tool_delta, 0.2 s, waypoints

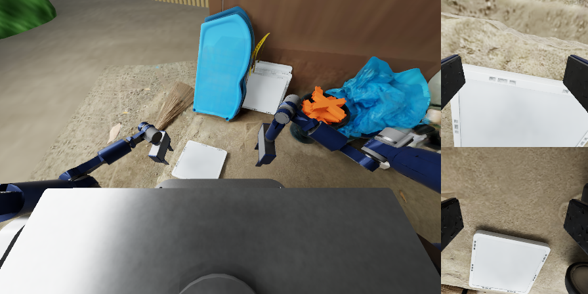R 190 662 303, -3 100 0, -9 -1 -100, 86. L -325 818 373, 3 100 0, 13 0 99, 86. Base. Camera 906, 0 88 47, 100 0 0

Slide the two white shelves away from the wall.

R500500500500500500500 L502498526501500500500 B500500500
